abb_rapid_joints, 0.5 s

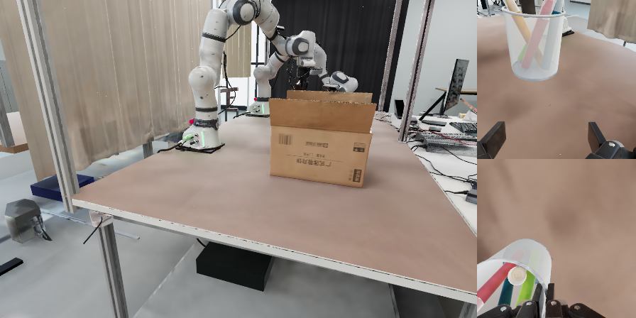R joints 9 14 40 -111 -7 122 70, 395 -81 236, -4 3 -100, -30 -95 -2, 8. L joints -17 47 -10 -84 -52 98 129, 478 76 149, -61 -66 -45, -74 67 4, 88. Camera 636 -1751 413, -34 88 -33, 93 36 1
T_ROB_R: MoveAbsJ [9.3,14.0,40.4,-111.2,-7.2,122.0,70.4], vmax, fine, tool0;
T_ROB_R: g_MoveTo 8.1;
T_ROB_L: MoveAbsJ [-17.0,47.3,-9.7,-84.4,-51.6,97.7,129.2], vmax, fine, tool0;
T_ROB_L: g_MoveTo 87.8;

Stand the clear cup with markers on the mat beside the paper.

T_ROB_R: MoveAbsJ [17.4,29.3,38.0,-93.6,-13.3,115.4,76.9], vmax, fine, tool0;
T_ROB_R: g_MoveTo 0.0;
T_ROB_L: MoveAbsJ [-17.3,50.8,-10.7,-80.1,-51.1,95.7,130.3], vmax, fine, tool0;
